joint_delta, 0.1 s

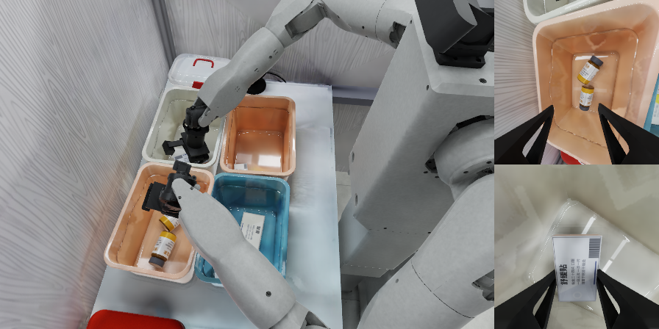R joints -64 -46 97 85 -93 -48 -19, 610 -195 41, 20 11 -97, 50 -86 0, 60. L joints 30 28 -37 -103 -47 36 81, 606 72 213, 36 -24 -90, -92 4 -38, 71. Camera 351 451 1030, 6 -54 -84, -99 -11 0

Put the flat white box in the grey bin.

R503508502488508506509499 L500500500500500500500501
